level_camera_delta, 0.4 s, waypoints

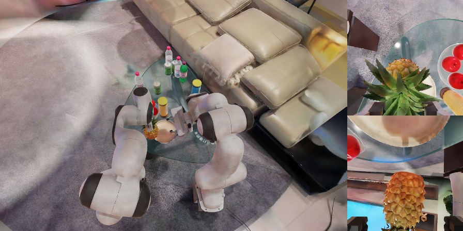R -30 1075 557, -94 27 -23, 27 14 -95, 78. L -158 958 531, 0 100 0, -23 0 97, 35. Camera 1268, 0 86 51, 100 0 0

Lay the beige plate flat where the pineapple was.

R528541500530487476469 L500501499500500500490
